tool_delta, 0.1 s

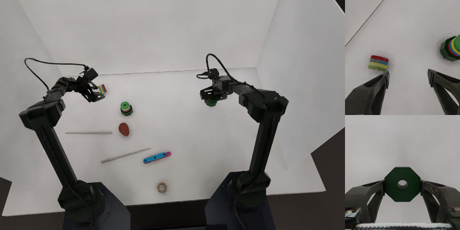R 191 889 622, -6 97 23, 98 1 22, 58. L -383 866 659, 44 80 40, 63 4 -78, 63. Camera 960, -1 86 52, 100 1 0

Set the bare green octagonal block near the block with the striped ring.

R519426494504502486487 L481440507496516523501
